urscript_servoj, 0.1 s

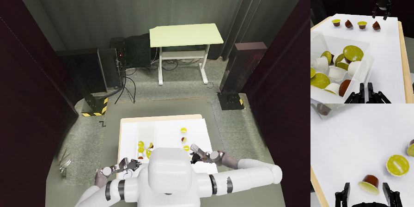R joints 39 80 -97 -108 48 3 11, 261 -221 75, 26 57 -78, 82 -55 -13, 66. L joints 20 48 24 -81 -22 -32 -49, 243 169 75, 25 -91 -34, -96 -27 0, 7. Camera -109 47 1405, 57 -2 -82, -5 -100 -2
servoj([0.6816, 1.3885, -1.6893, -1.8806, 0.8302, 0.0455, 0.1967]) # right
rq_move(16) # right
servoj([0.3467, 0.8442, 0.4161, -1.4187, -0.3787, -0.5651, -0.8518]) # left
rq_move(231) # left

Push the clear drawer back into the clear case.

servoj([0.7899, 1.3183, -1.6206, -1.9320, 0.8088, 0.2242, 0.2670]) # right
rq_move(14) # right
rq_move(255) # left
